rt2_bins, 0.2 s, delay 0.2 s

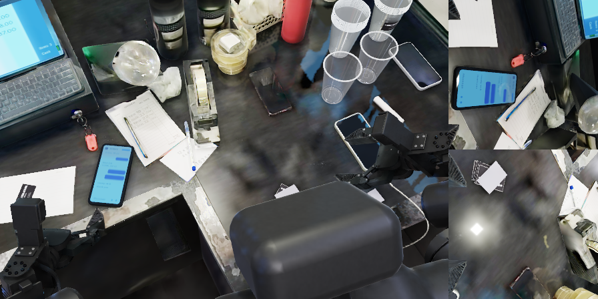R 352 -244 115, 45 48 -75, 82 -55 14, 83. L 373 330 110, 78 -23 -59, -27 -96 2, 108. Camera -27 110 981, 46 -11 -88, -23 -97 0

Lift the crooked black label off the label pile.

0 125 148 121 117 133 151 85 128 128 128 128 128 128 0
